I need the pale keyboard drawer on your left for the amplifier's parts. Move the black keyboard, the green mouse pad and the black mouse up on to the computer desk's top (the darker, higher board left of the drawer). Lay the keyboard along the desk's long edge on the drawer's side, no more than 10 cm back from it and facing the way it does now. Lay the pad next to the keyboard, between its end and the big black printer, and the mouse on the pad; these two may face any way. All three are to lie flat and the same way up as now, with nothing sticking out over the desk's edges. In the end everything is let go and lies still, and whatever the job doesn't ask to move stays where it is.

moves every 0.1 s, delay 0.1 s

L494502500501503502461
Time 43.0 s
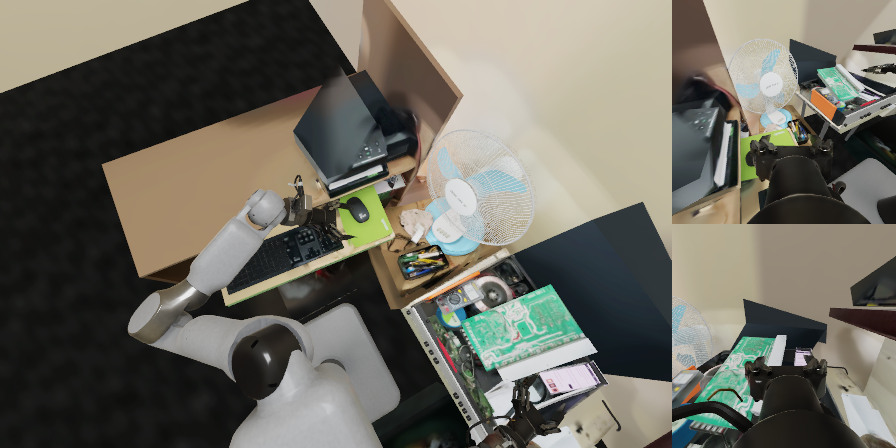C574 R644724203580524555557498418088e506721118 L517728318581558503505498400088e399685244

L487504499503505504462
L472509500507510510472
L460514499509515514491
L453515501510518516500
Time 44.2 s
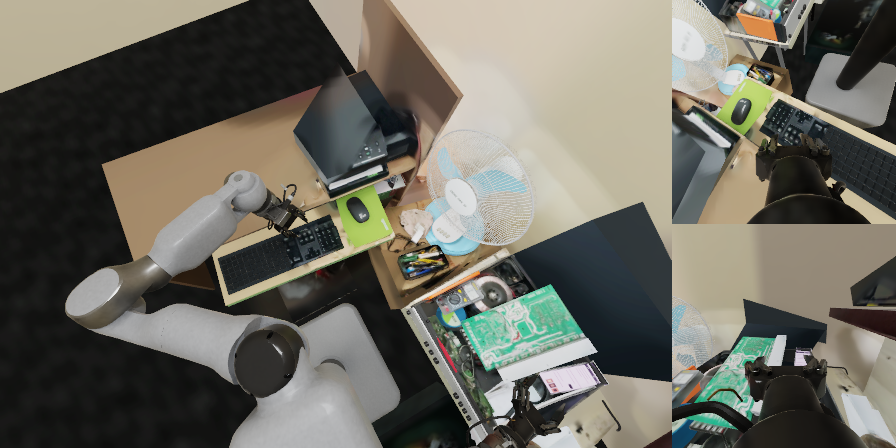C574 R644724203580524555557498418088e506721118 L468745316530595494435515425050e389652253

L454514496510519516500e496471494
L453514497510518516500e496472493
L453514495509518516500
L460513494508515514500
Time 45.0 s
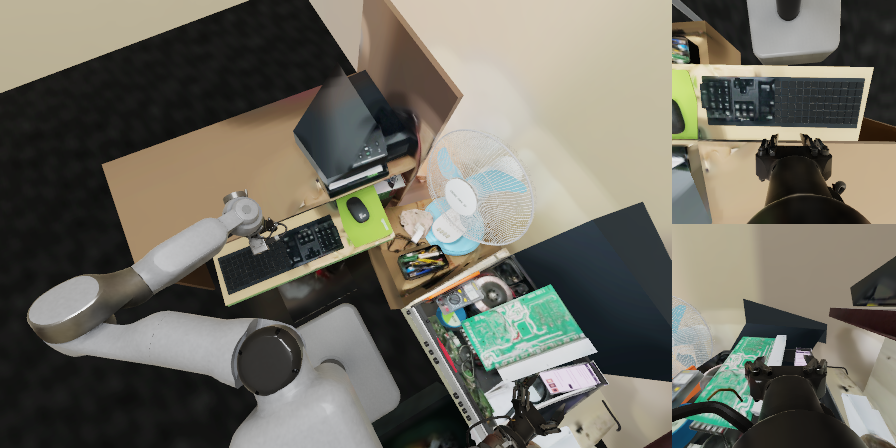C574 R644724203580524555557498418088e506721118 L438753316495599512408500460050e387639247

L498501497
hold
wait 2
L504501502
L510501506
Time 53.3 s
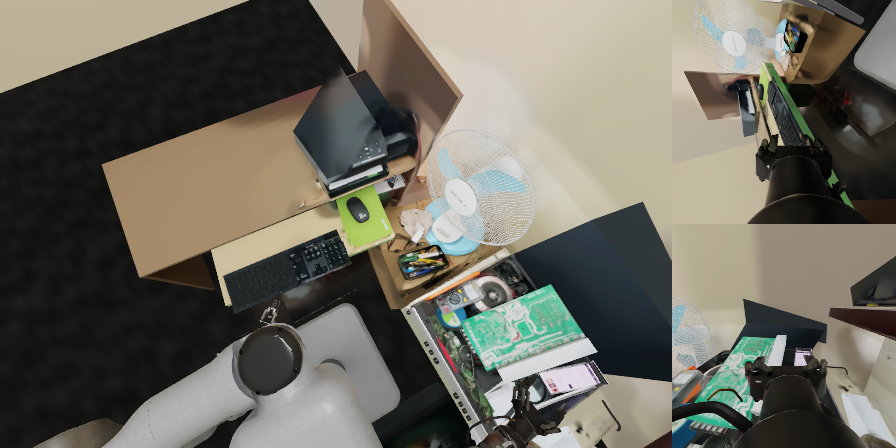C574 R644724203580524555557498418088e506721118 L453756264523540589486592463050e398644190

L505524502511492488500
L505520507509494490500
L503510521508494492500e505539514
L505507531507495494500e501534522
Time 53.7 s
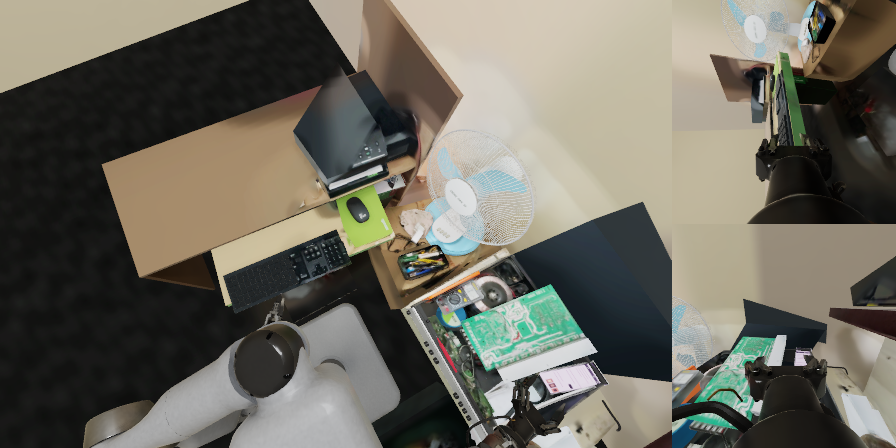C574 R644724203580524555557498418088e506721118 L454763267517524596504597475050e400664193

L508502527505498496500
L505501519503498497500
L500500510
L500500505e497505510
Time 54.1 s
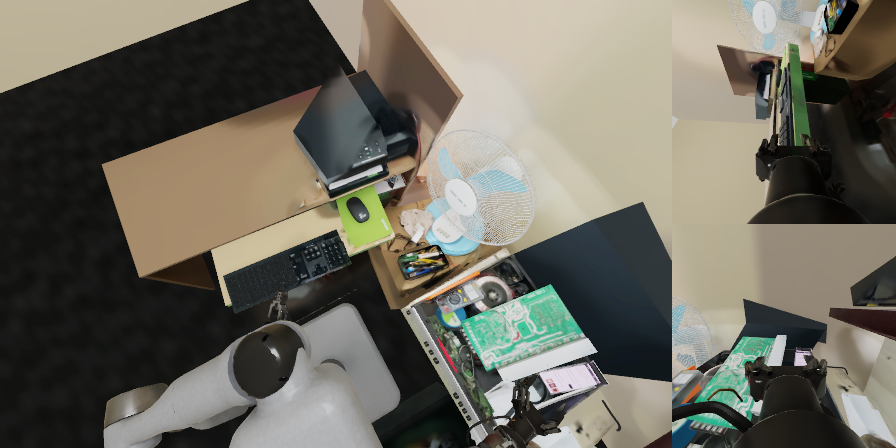C574 R644724203580524555557498418088e506721118 L456764275515518597509598480050e400671198

Le497502509
L502500500
hold
hold
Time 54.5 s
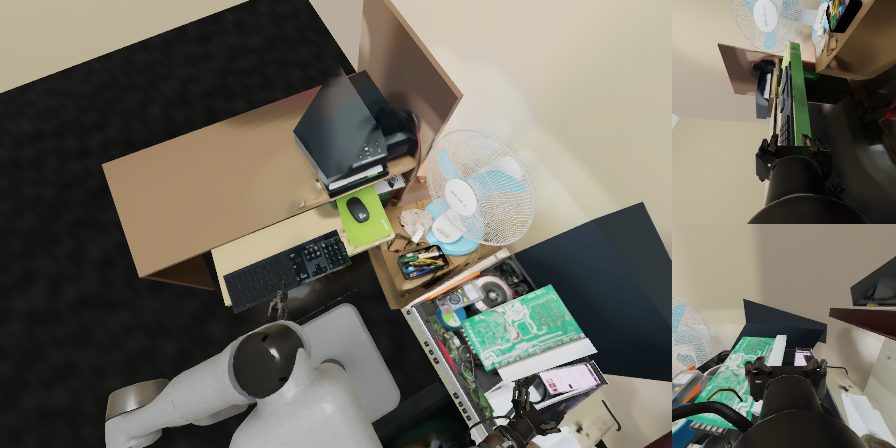C574 R644724203580524555557498418088e506721118 L456764275515518597509598480050e400672199

L500498500501501501460
L500496500500501501460
L500493500500500500461
L500491500500500500480e494495509
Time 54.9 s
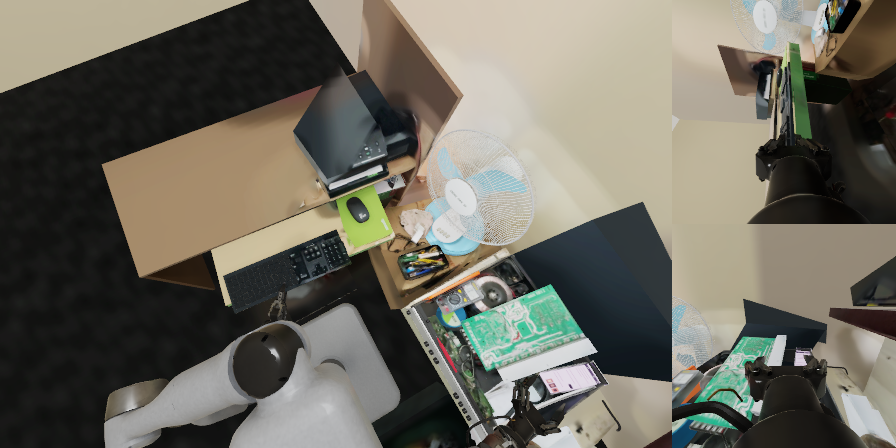C574 R644724203580524555557498418088e506721118 L456762275515518597509598481012e399671200

L500491500500500500489e493495511
L501491499500501500490
L501492499500500500490
L501493499
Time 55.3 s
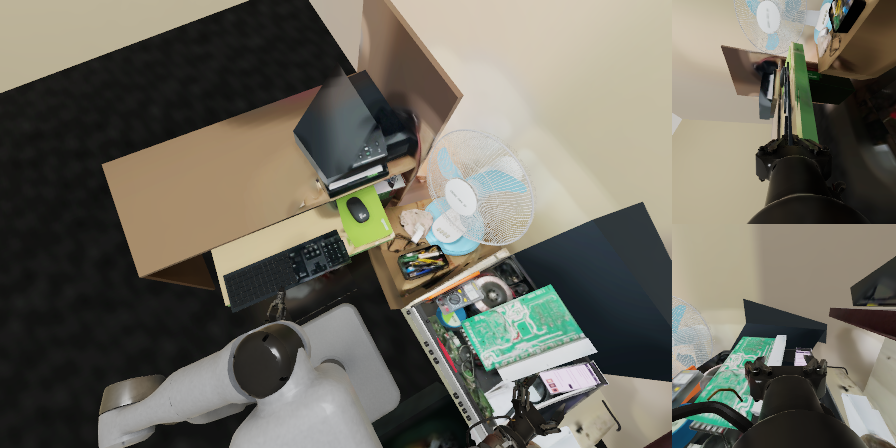C574 R644724203580524555557498418088e506721118 L456759276515517597509598481009e397670202

L501496498
L500498499
hold
hold
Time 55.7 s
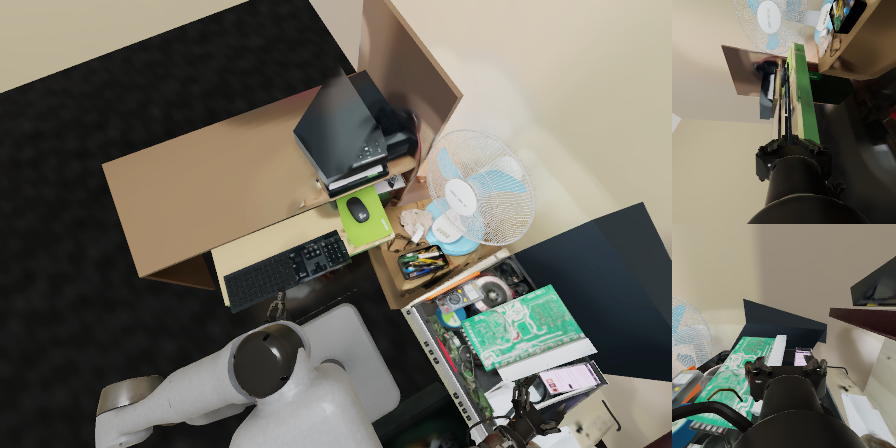C574 R644724203580524555557498418088e506721118 L456758275515518597509598481009e397668202

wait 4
L498493501
L495487502
L489475506
L484466509
L472471515
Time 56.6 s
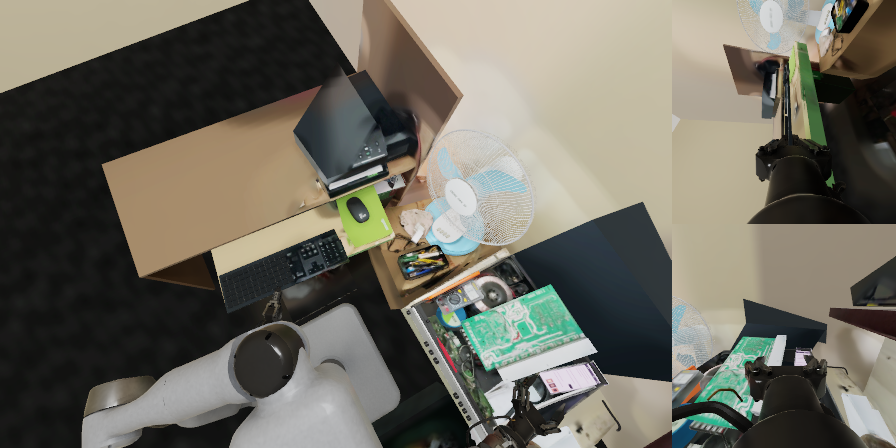C574 R644724203580524555557498418088e506721118 L452751276515519597508598480009e394660204

L463480519
L453489524
L449494525
L445498526
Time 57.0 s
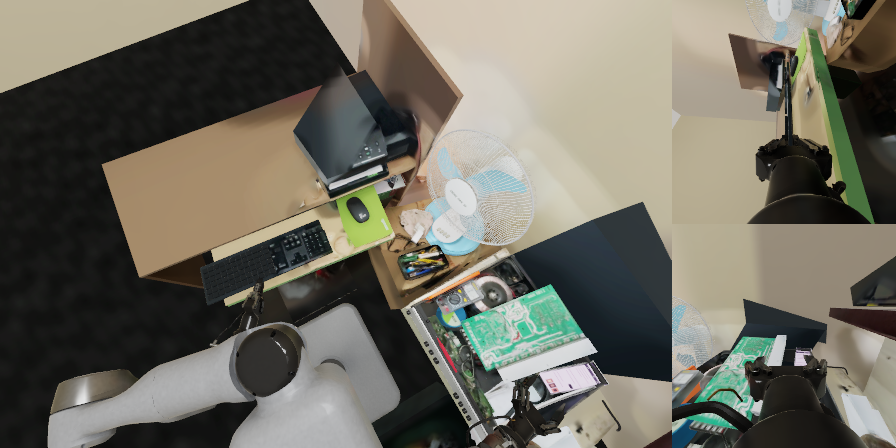C574 R644724203580524555557498418088e506721118 L435747284515519597510597479009e390649209

L445498526
L445498526e498487504
L445498526e499491501
L443498525
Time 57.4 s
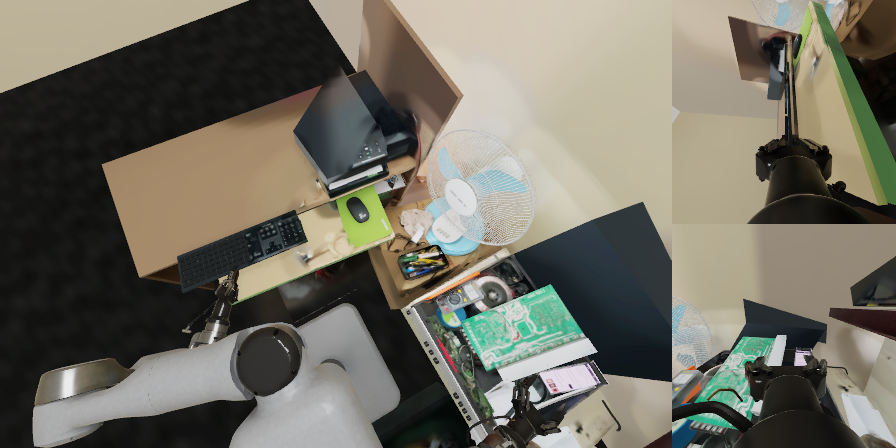C574 R644724203580524555557498418088e506721118 L414747293516519597510597480009e388645214

L443498526
L444498526
L444498526e500505503
L448499524e501508499
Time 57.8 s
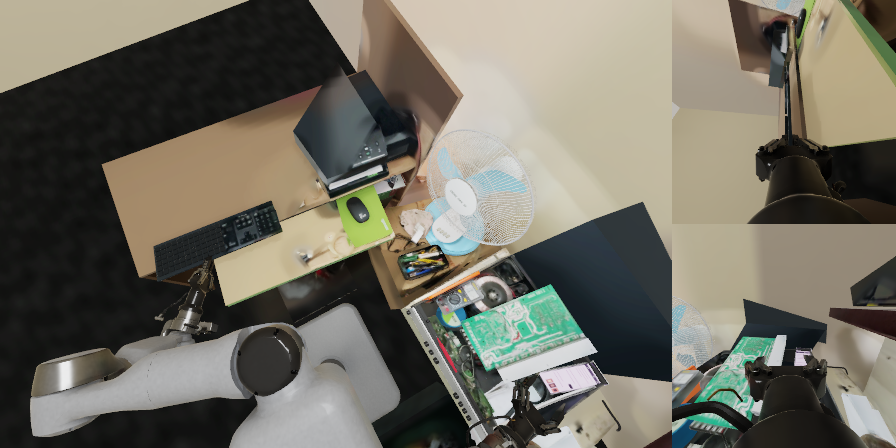C574 R644724203580524555557498418088e506721118 L392748302516519597509597479009e387644218

L453497522
L464498518
L472499516
L482503513e502512498
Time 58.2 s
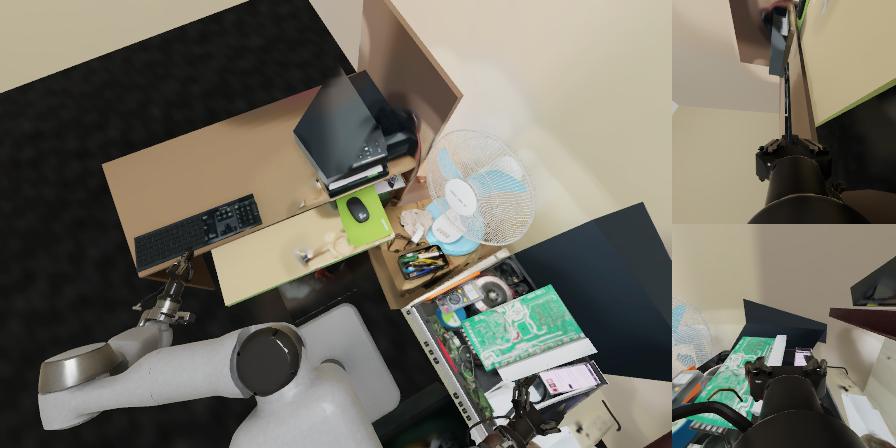C574 R644724203580524555557498418088e506721118 L378748308516519597509598480009e387648219

L488504512e502514496
L492504510
L494504509
L497501507
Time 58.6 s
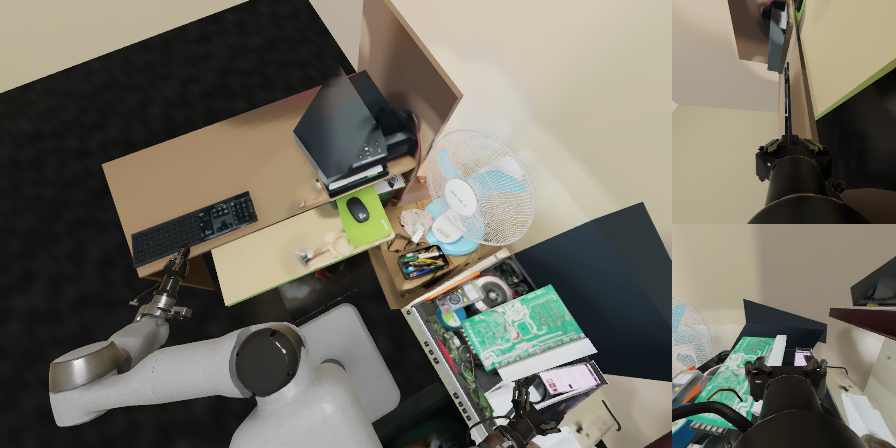C574 R644724203580524555557498418088e506721118 L375751311515519597508598480009e388652219

L498498505
L498497503
L498497503
L498497503
L498497503
L498497503
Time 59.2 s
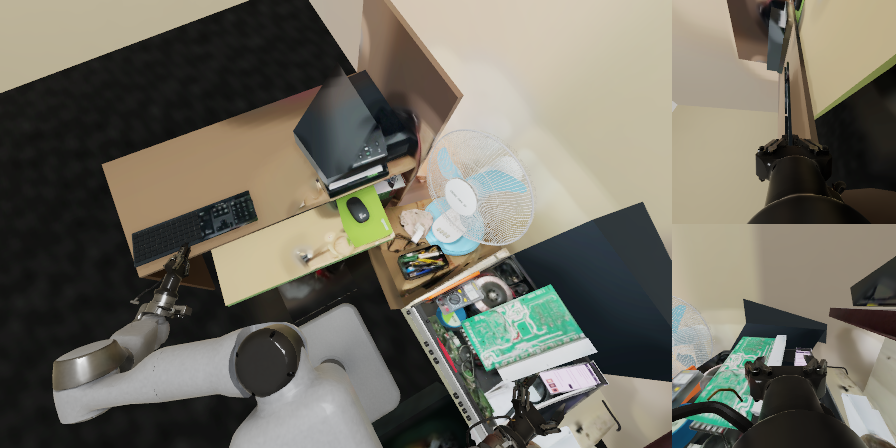C574 R644724203580524555557498418088e506721118 L375751312515519597508598480009e388653219

L499498502
hold
hold
hold
L500500501497501499540
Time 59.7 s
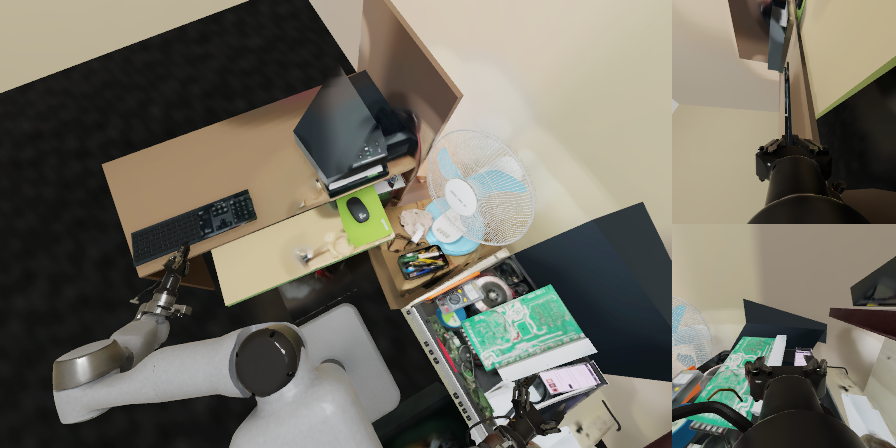C574 R644724203580524555557498418088e506721118 L374751312515518597508598481009e388652220

L499501501494501497540
L499502500492501497535
L500503499491500497515
L500503499491500497500
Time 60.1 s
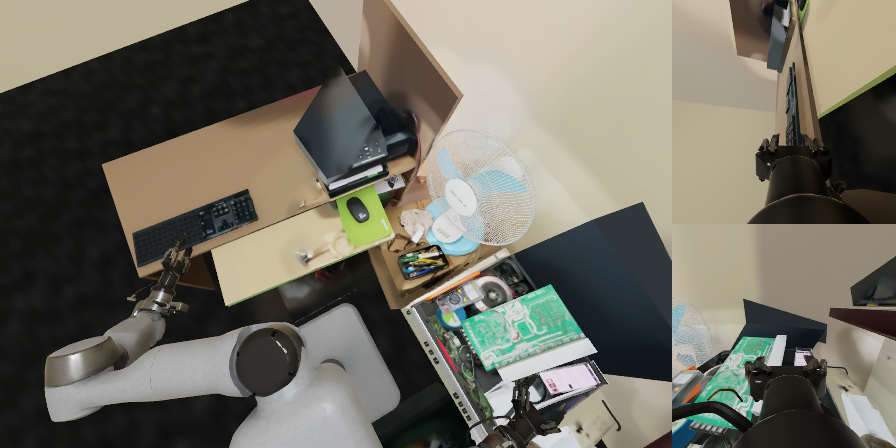C574 R644724203580524555557498418088e506721118 L374751313516526595513595472050e387647222

L500502499492501497500
L503502492495501499500
L506502485
L508504480
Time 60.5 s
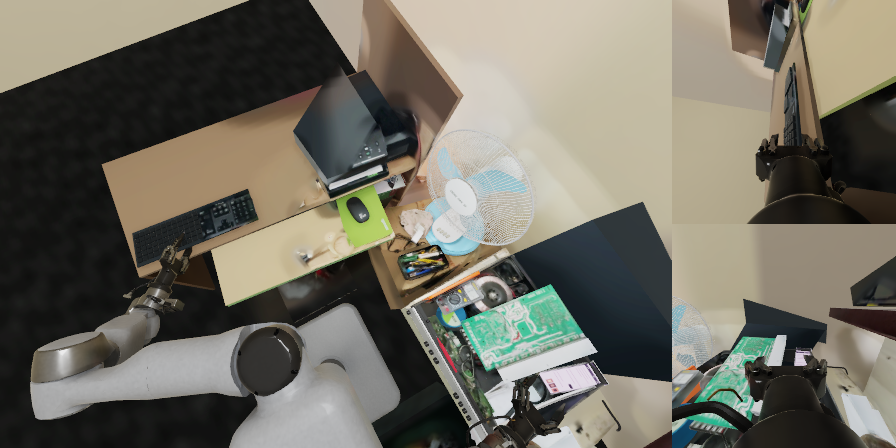C574 R644724203580524555557498418088e506721118 L375750312517530594515593467051e386642223

L508505478
L513498477497502502500
L518491476495503505500
L525476482493507510500
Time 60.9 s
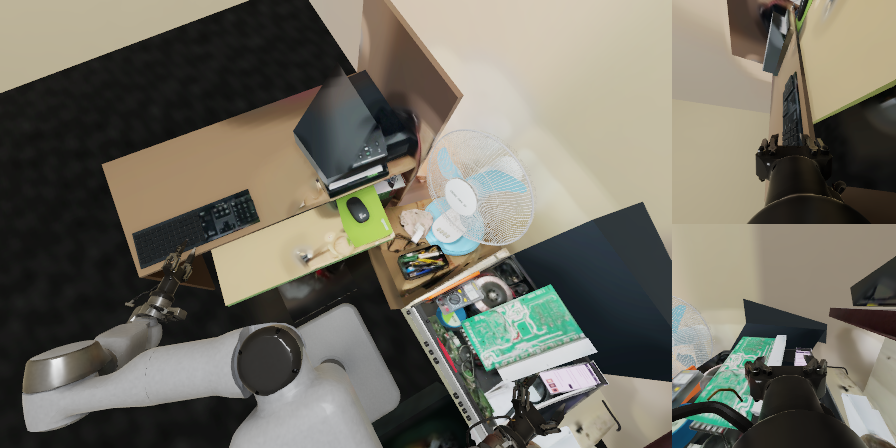C574 R644724203580524555557498418088e506721118 L379747305518532593512593465051e387635221

L531466487491510513500
L521476493493507508500
L510493495496503502500
L503504495
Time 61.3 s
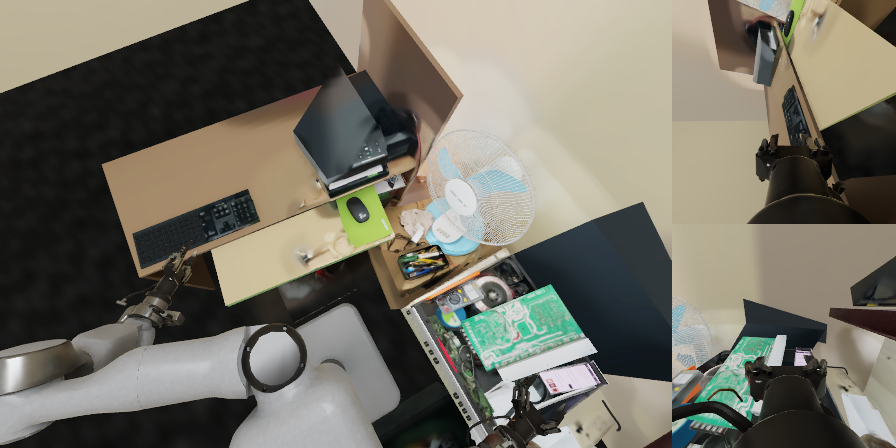C574 R644724203580524555557498418088e506721118 L387738303522541589498591458051e389620223

L501505496
L501504496
L501504496
L501503497
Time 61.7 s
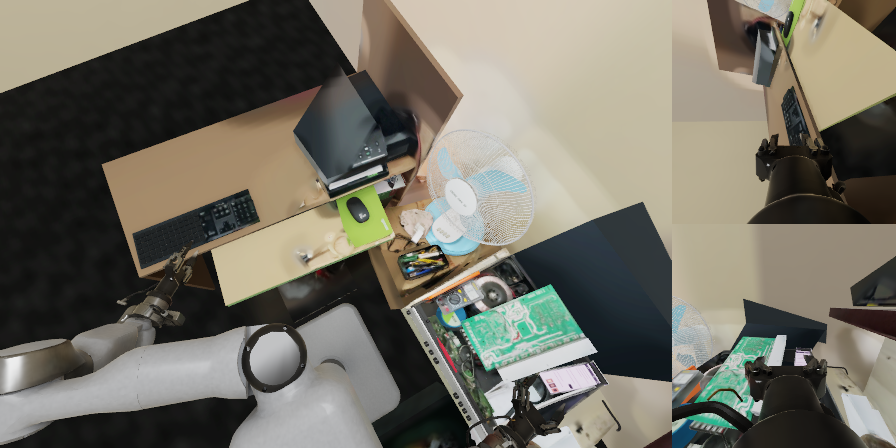C574 R644724203580524555557498418088e506721118 L387738303522542588498591458051e389620223

L500503497
L500502498
hold
hold
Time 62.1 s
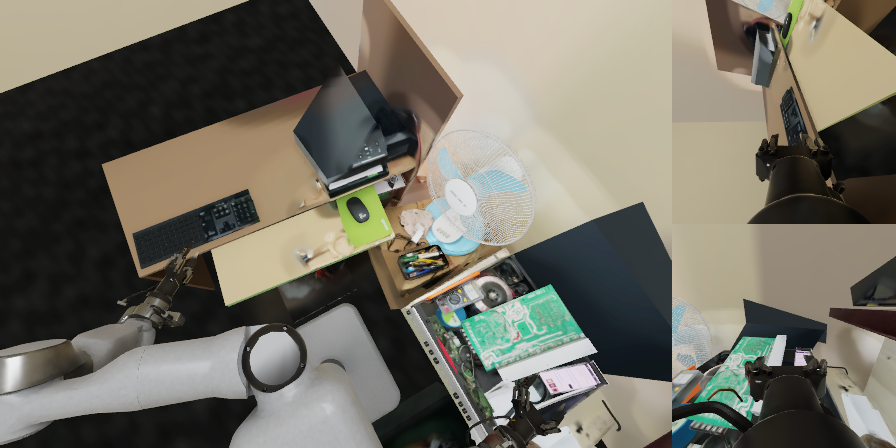C574 R644724203580524555557498418088e506721118 L387739302522542588498590457051e389619223

hold
L508501502499501502460
L516502505498503505460
L537503512494506509461
L553503517492509513480e506476508
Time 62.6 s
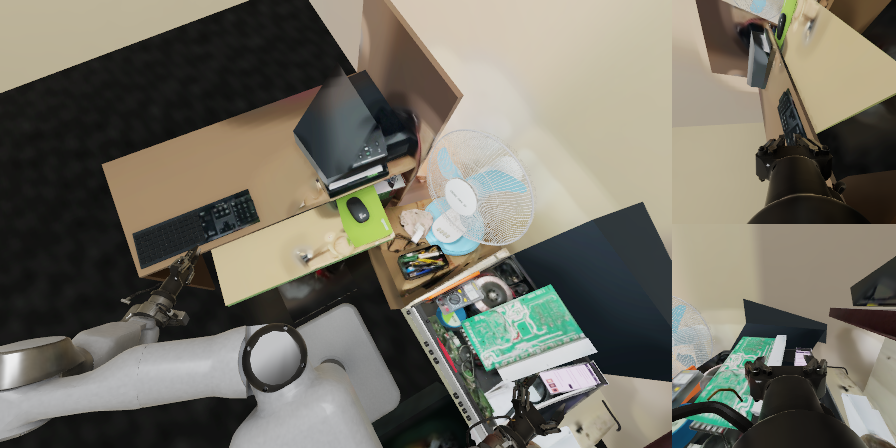C574 R644724203580524555557498418088e506721118 L392741303521549585488587453007e389616225

L567502521491511514494e507477502
L568500523491511514500
L570500524491512514500
L570498525492512514500e499502501
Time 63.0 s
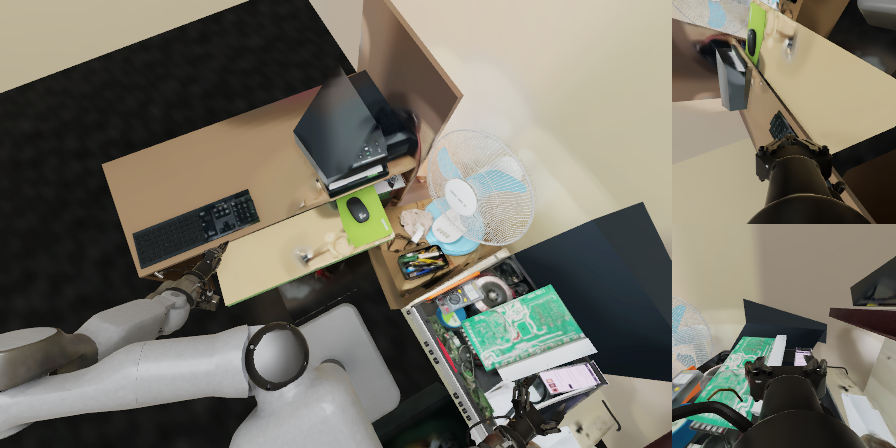C574 R644724203580524555557498418088e506721118 L417745311520567572461573443000e391610229

L572499524492512515500e497507520
L574499525492512514500
L576500523491513513500
L574502522490513515500e501526566
